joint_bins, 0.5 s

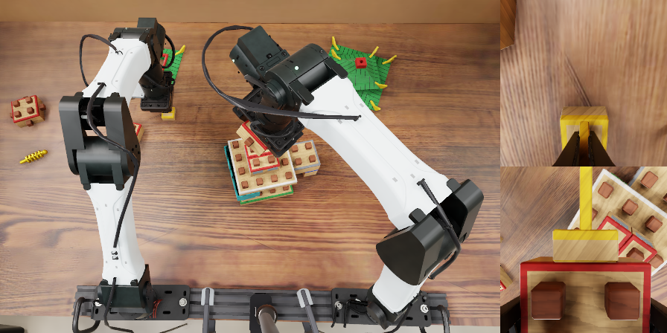R joints 40 106 108 -78 -1 84, 304 4 218, 17 18 -97, -68 -69 -25, 63. L joints -2 137 114 -68 -1 -91, 458 245 33, -1 1 -100, 100 1 -1, 5. Camera -7 14 837, 36 2 -93, 2 -100 -1

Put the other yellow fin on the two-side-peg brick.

128 128 128 128 128 128 61 123 112 160 88 126 134 0
